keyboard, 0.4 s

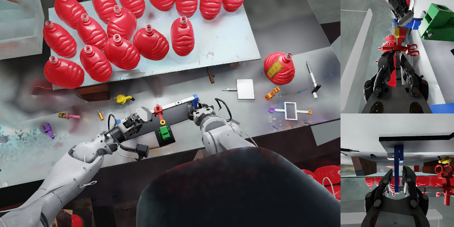R 94 960 354, -25 68 69, -94 -1 -33, 25. L -78 913 303, 79 6 61, -1 100 -9, 13. Camera 1042, 0 95 32, 100 0 0

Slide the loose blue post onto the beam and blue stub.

R> d7 r22 s22 L> x13
